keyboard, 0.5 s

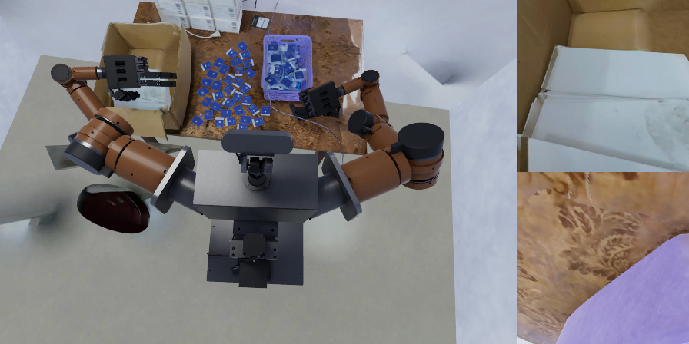R 239 1309 722, -20 84 50, 96 26 -6, 84, tips -94 -65 156, -127 -152 153, -104 -173 150, -37 -90 43, -19 -109 36. L -496 1162 743, 0 96 30, 78 -18 60, 151, tips -94 46 167, -183 208 115, -159 232 111, -37 91 43, -18 109 35. Camera 1364, 0 96 28, 100 0 0

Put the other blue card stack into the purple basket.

R> a6 f25 s2 q1 l3
